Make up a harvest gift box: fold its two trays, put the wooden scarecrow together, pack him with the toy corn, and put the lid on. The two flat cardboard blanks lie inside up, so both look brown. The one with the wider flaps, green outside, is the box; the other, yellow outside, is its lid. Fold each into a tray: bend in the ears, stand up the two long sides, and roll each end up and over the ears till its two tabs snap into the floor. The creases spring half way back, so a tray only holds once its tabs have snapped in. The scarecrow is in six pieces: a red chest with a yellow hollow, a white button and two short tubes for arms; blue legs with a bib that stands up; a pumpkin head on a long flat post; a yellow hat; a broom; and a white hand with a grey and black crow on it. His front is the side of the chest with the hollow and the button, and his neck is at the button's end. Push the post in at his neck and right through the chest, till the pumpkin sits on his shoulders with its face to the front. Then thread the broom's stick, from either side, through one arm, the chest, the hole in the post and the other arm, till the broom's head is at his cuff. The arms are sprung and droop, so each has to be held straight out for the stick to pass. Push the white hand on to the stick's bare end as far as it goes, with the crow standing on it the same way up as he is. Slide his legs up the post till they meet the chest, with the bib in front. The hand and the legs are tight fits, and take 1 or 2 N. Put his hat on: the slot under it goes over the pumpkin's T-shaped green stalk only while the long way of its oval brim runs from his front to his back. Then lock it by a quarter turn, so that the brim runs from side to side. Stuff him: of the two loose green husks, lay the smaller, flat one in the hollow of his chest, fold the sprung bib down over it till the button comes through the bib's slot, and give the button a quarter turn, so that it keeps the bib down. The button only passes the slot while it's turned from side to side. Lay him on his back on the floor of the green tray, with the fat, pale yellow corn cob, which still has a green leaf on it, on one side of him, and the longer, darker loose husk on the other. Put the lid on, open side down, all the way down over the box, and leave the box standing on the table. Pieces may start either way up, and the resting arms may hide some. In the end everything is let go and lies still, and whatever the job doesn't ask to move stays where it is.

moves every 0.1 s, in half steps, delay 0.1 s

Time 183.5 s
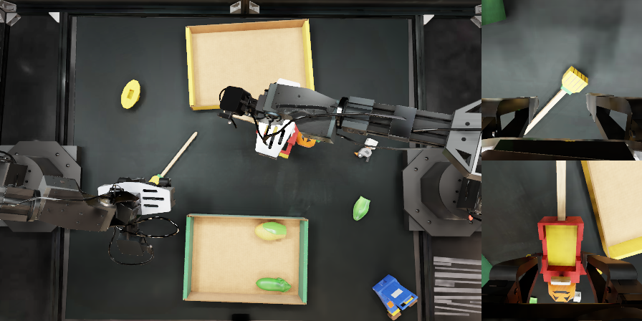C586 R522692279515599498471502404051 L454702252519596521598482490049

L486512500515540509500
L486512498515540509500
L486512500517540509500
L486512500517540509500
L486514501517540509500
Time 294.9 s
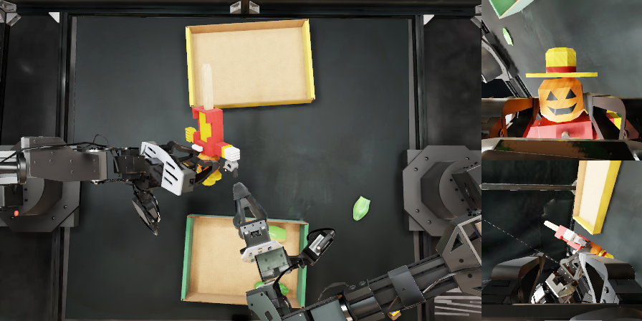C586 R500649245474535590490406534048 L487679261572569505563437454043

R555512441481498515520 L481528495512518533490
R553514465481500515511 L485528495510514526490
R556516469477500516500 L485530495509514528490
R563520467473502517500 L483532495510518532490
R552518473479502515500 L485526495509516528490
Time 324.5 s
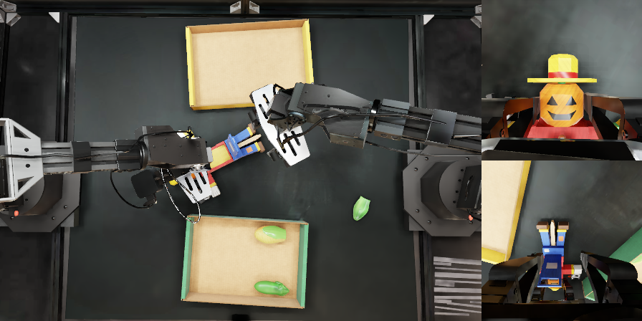C586 R513683271484598490451501587052 L468710256477597488546500411042

R563530456502490490500
R574534450502488488500
R554528461501490492500
R553530463501490492500 L502470502
R565534457502488490500 L500442500
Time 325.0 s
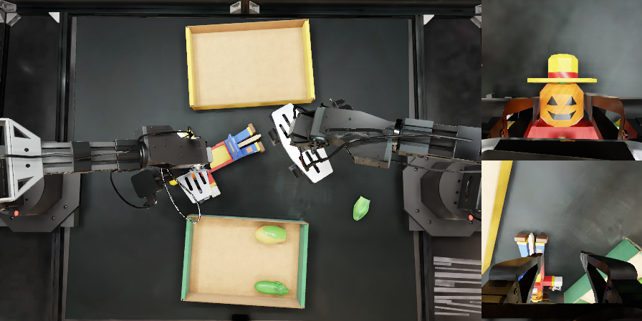C586 R524686264488599491446501584052 L468710256476596488546500411042

R576538451502486488500 L504416501
R556530461502488490500 L514428502
R557530464502488490500 L523434484500508490490
R568534459502486490500 L527438462500516488490
R577538453504482491500 L534430447500522486490
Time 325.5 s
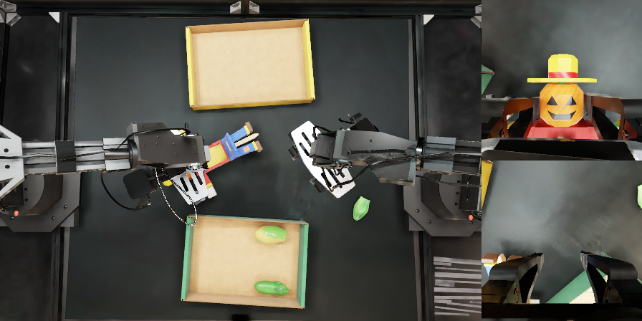C586 R536690257493599492439502580052 L467699254474596488544501410042

R557532464502486490500 L528444456500518488490
R557532464502486490500 L529458452499518492490
R568536461504482491500 L533468443499522494490
R579538453504478491500 L537472427501528496490
R561534466504484491500 L529482442500522498490
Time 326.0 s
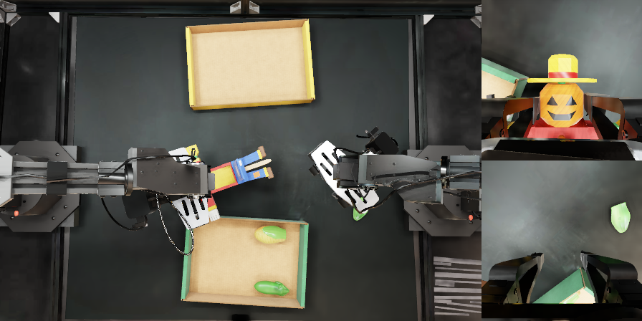C586 R548694249495600494430501572052 L471693242475597492531500405042

R563534467504482491500 L527484442500522498490
R571538464504476491500 L531482441500522500490
R581540456506470491500 L535482427500526500490
R560532470504480491500 L526482444498520498490
R558532472504478491500 L525482441498520498490
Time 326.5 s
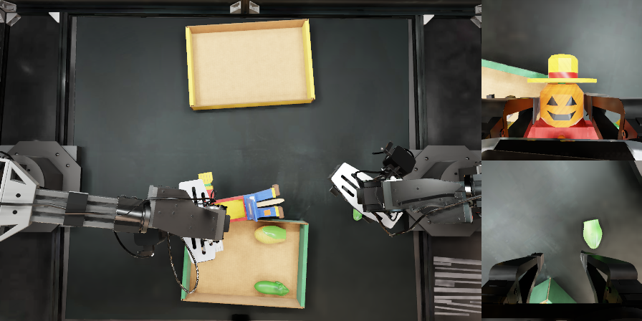C586 R559698241497600497420499560052 L475692229472596497516501401042

R566534473504474491500 L532480435499520496490
R571534466506470491500 L534480425499522496490
R553528477506478491500 L530478422499524496490
R534524492503488492500 L528480432499520496490
R522520502501496492500 L526480446499516496490
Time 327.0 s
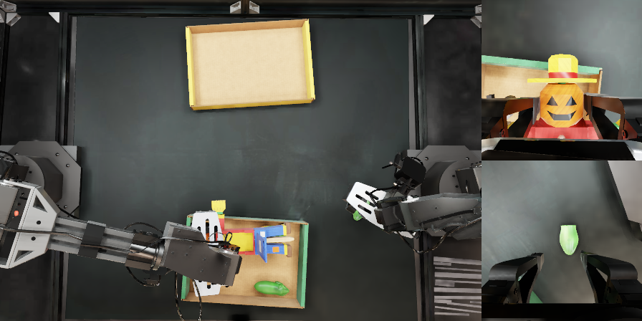C586 R567701235497600498412499548052 L480691216472596501503501400042

R520518504502498490500 L522480457497512495490
R520518504502498490500 L520480465497510495490
R520518504502498490500 L518480469497510495490
R518516503501498492500 L515482474499508496490
R510510502 L512488480497508495490
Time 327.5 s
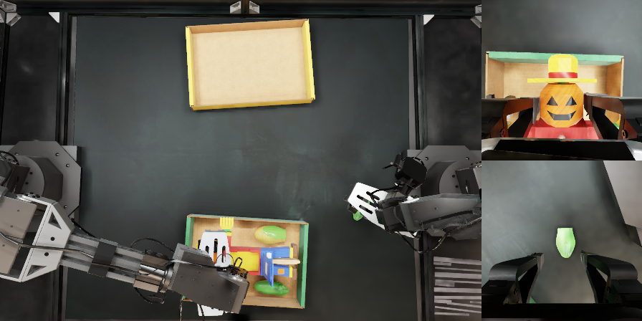C586 R569702236500600499412501547052 L482690209472596502497501400042

R504504501 L510494488497506495490
R504502501 L512500492497504495490
L510502492499502496490
L507500493
L505494495
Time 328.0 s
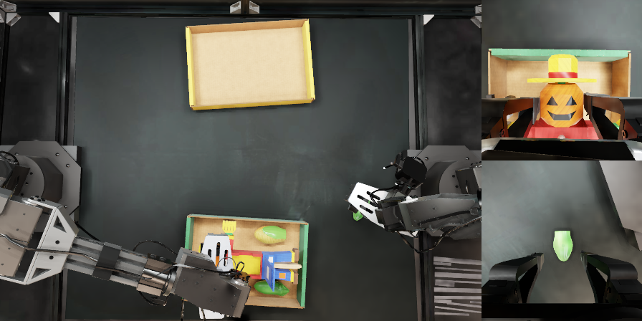C586 R569703236501600499412501547052 L483692208472596502496501400042

L503490494
L503490494
L503490496
L503490494
L503490496
L503492496
L505492497
L504492499
L505492497
L504494501
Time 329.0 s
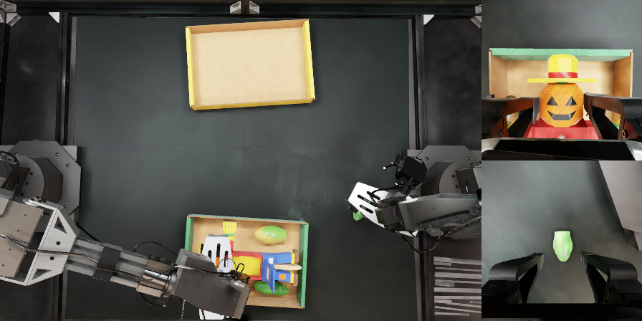C586 R569703236501600499412502547052 L483692208473596502496501400042

L502494498
L502494498
L502494498
hold
hold
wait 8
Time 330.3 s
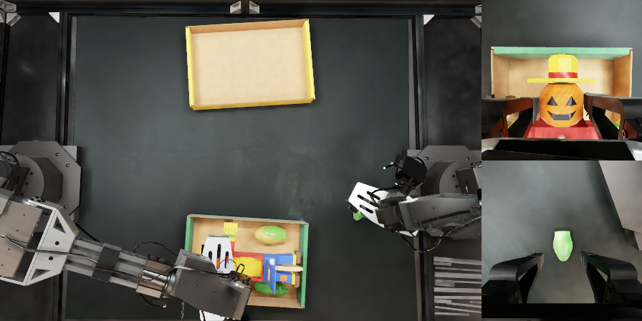C586 R569703236501600499412501547052 L483691208473596502496501400042

L498506500496500499490
L494512497494502499490
L494514499
L491514503
L491512505
L493516505
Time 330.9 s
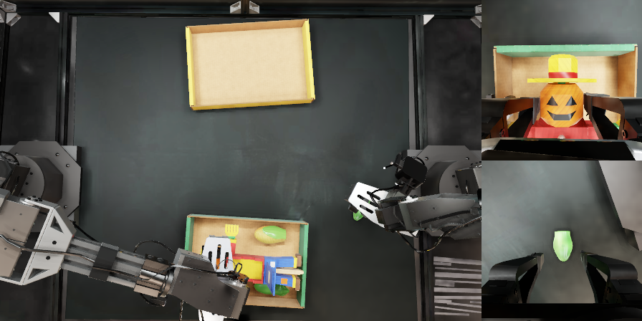C586 R569703236501600499412501547052 L484692207475597500494498400042

L493520505
L491522505
L491526505
L491528505
L491530506501498506490
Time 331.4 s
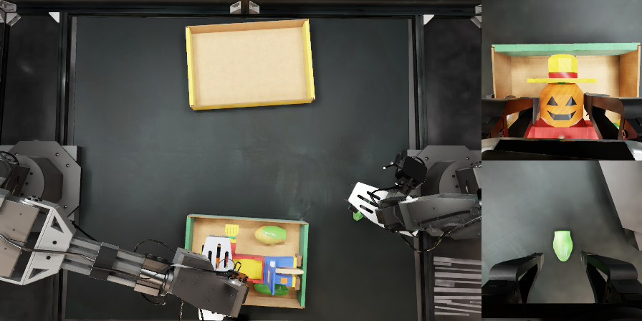C586 R569703236501600499412501547052 L484693207476597499494498400042

L491532506501498506490
L491536506501500506490
L491536506501500506490
L489540504501498508490
L488544508503498509490
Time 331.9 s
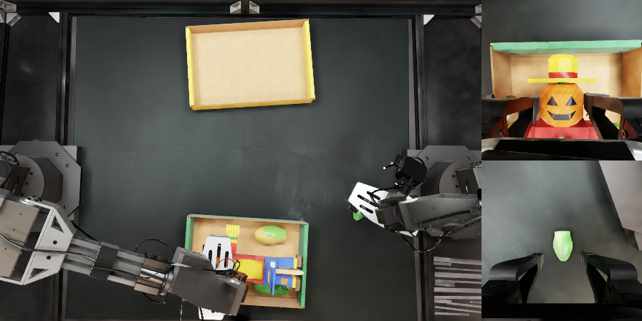C586 R569703236501600499412501547052 L484695206477597498494497400042

L488544508503498509490
L488544508503498507490
L488544508503498509490
L488544508503498509490
L488544508503498509490
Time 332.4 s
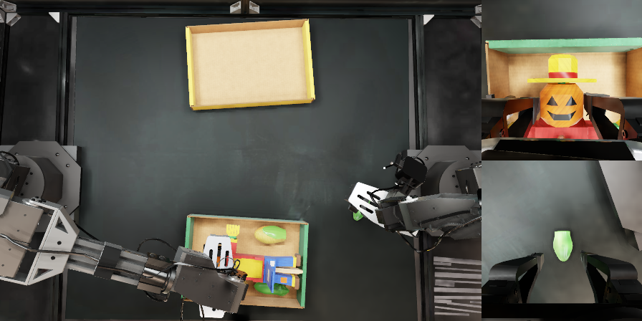C586 R569703236501600499412501547052 L484698206477597498494497400042

L488544508503498509490
L486544508503498509490
L486544508503498509490
L486544508503498509490
L486542510503500509490
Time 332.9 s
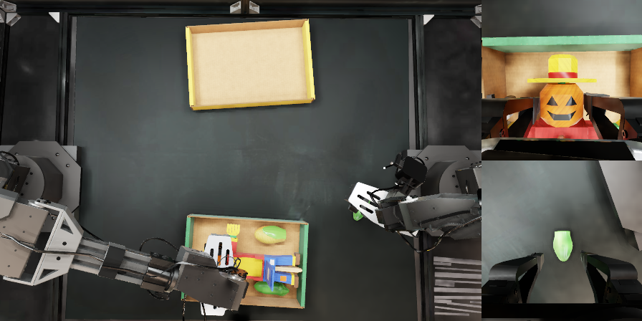C586 R569703236501600499412501547052 L484701206477597499494497400042

L486542508503500507490
L486546510503498507490
L486544508503498509490
L486544510503498509490
L486544510503498509490
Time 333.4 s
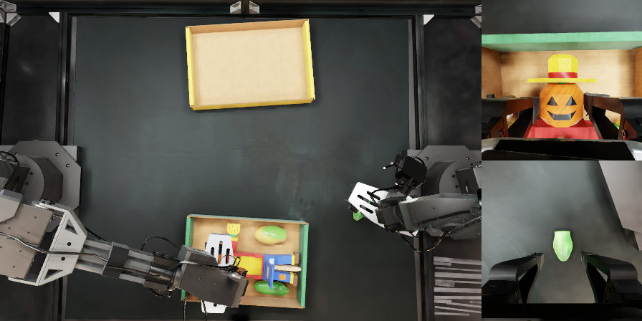C586 R569703236501600499412501547052 L484704206477597499494497400042

L486542510503498509490
L486538510503498509490
L486532510503498509490
L486528510503498509490
L484530509503498509490
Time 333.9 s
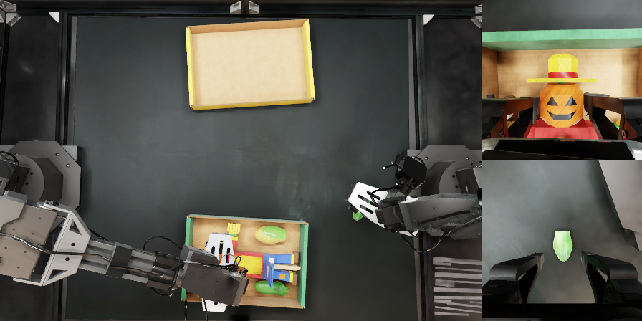C586 R569703236501600499412501547052 L484707206476597499494497400042

L488522508
L495514505
L499504504
L498504502
hold
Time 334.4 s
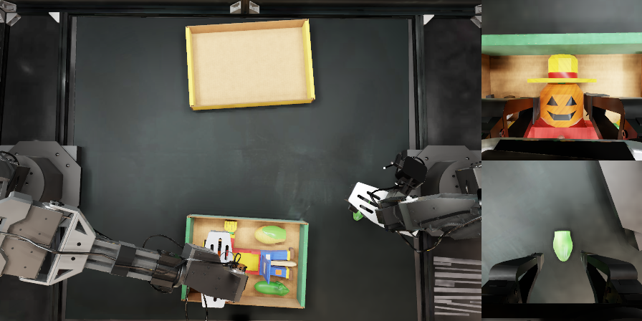C586 R569703236501600499412501547052 L483709207474597499494498400042

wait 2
R500522498 L500500502500500500514
R498544500 L500500502500500500513
R502546500 L498500502500500500509
R504538501
R504522501
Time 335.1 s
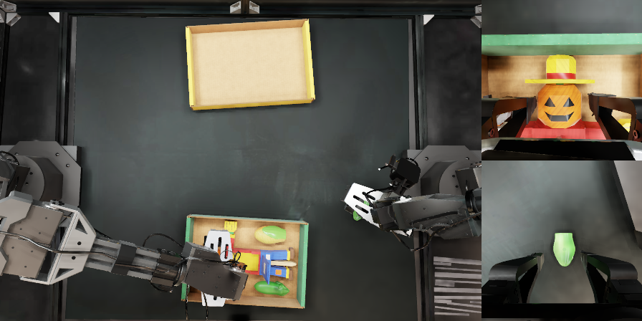C586 R569709235500600498411501546052 L482710207474596499495498400053

R504510501
R506506503 L509468497
R506504503 L515438497
R506504503 L525416496
R508504501 L523432498
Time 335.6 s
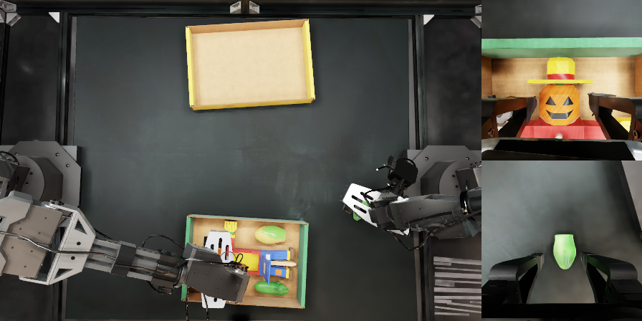C586 R569710235500600499411501546052 L483704207471596500494498400053

R506504501 L525428498
L529418499
L531404499
L524428500499500494500
L511458516506486487470
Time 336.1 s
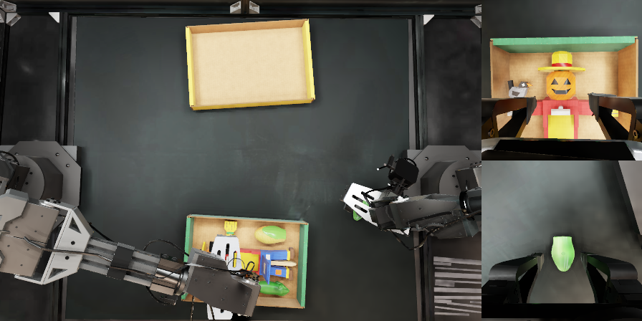C586 R569710236501600499411501547052 L487691207471596500494498400053

L505478531512474480470
R500500500500500500469 L497484540514468476483
R500500500500502500469 L496490546517466475500
R498500500500502500482 L496492548515464474500
R500500500500500500490 L494494548515466474500
